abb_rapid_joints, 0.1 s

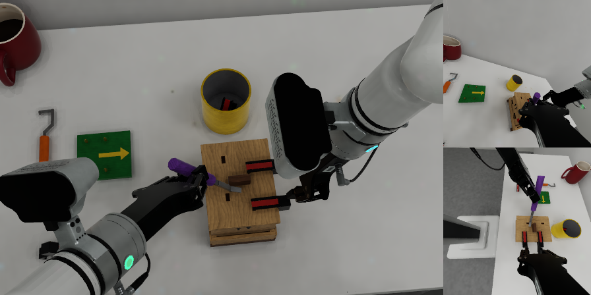R joints 78 78 9 80 106 -40 -219, 331 -83 125, 2 26 -97, 100 0 2, 30. L joints 20 -122 -62 -119 -31 47 169, 325 48 187, 63 -54 -57, -21 -81 54, 14. Camera 101 35 795, 39 -4 -92, -9 -100 0
T_ROB_R: MoveAbsJ [78.0,77.5,9.2,80.2,105.6,-40.5,-218.5], vmax, fine, tool0;
T_ROB_R: g_MoveTo 30.2;
T_ROB_L: MoveAbsJ [20.1,-121.7,-61.7,-118.6,-30.8,47.3,168.9], vmax, fine, tool0;
T_ROB_L: g_MoveTo 13.5;

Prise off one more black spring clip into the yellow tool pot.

T_ROB_R: MoveAbsJ [76.3,80.0,9.0,77.6,105.8,-40.2,-220.4], vmax, fine, tool0;
T_ROB_L: MoveAbsJ [28.0,-127.0,-60.1,-115.6,-29.7,43.2,164.5], vmax, fine, tool0;
T_ROB_L: g_MoveTo 0.0;
